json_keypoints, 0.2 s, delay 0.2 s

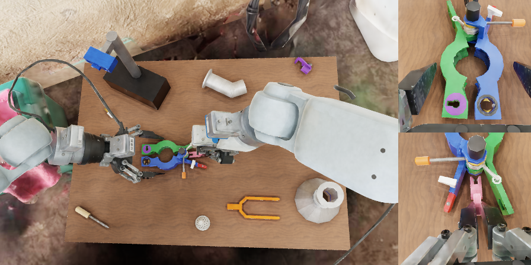R 326 -112 113, -4 49 -87, 100 8 0, 8. L 317 -15 124, 5 -76 -64, -100 -7 1, 82. Camera 147 -199 967, 26 11 -96, 3 -99 -11
{"right": {"points": [330.9, -171.0, 217.8, 312.4, -113.2, 113.4, 339.9, -111.1, 113.3]}, "left": {"points": [311.0, 76.5, 201.6, 265.9, -18.9, 124.9, 367.9, -11.5, 123.9]}}

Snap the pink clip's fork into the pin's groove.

{"right": {"points": [331.2, -171.0, 218.0, 316.4, -112.9, 113.6, 336.3, -111.3, 113.5]}, "left": {"points": [311.4, 72.2, 191.0, 267.2, -23.4, 114.3, 368.6, -15.6, 113.4]}}
